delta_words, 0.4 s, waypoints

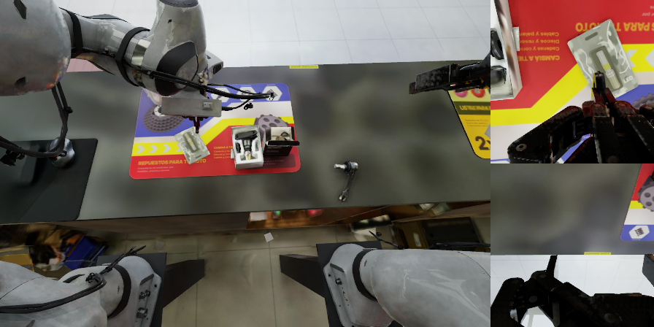R 375 333 291, -1 89 46, -100 2 -6, 88. L -139 582 366, -9 99 -9, -99 -10 -6, 7. Camera 711, 2 93 36, 100 -2 0

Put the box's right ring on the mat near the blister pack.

L left 120 down 33 away 31 tipnear 4 cw 1 tipleft 15 close 7
